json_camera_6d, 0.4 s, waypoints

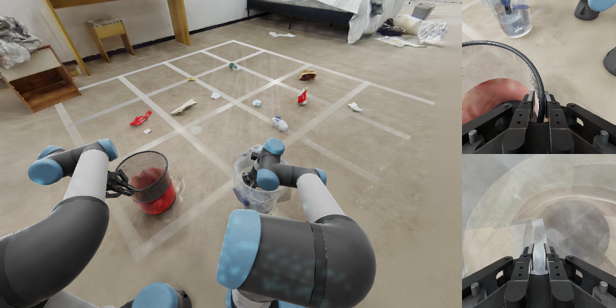R 95 157 930, -24 65 72, 96 24 10, 14. L -419 153 800, 73 51 46, -14 76 -63, 13. Camera 924, -3 -69 -72
{"right": {"position": [0.095, 0.157, 0.930], "rotation": [0.107, -0.721, 0.684, 0.965, 0.241, 0.103], "gripper": 0.014}, "left": {"position": [-0.419, 0.153, 0.800], "rotation": [0.674, -0.395, -0.624, -0.140, 0.761, -0.633], "gripper": 0.013}}

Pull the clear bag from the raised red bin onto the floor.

{"right": {"position": [0.094, 0.162, 0.931], "rotation": [0.106, -0.717, 0.688, 0.965, 0.241, 0.102], "gripper": 0.000}, "left": {"position": [-0.418, 0.154, 0.800], "rotation": [0.672, -0.399, -0.624, -0.139, 0.760, -0.635], "gripper": 0.000}}
